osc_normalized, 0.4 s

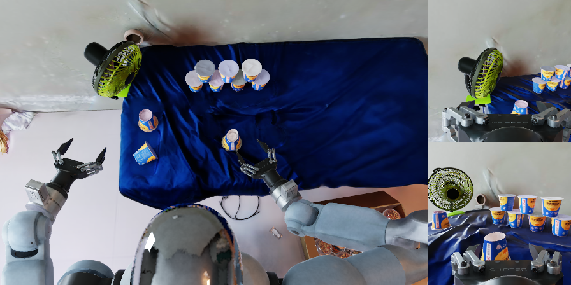R 469 -140 69, 85 50 -18, 51 -86 1, 82. L 415 328 209, 91 -26 -31, -27 -96 2, 104. Camera -3 -31 1159, 41 0 -91, 1 -100 0

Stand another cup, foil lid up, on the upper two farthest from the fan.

[-0.042, 0.057, -0.098, 0.033, -0.040, -0.013, -0.59, 0.000, 0.000, 0.000, 0.000, 0.000, 0.000, -1.00]
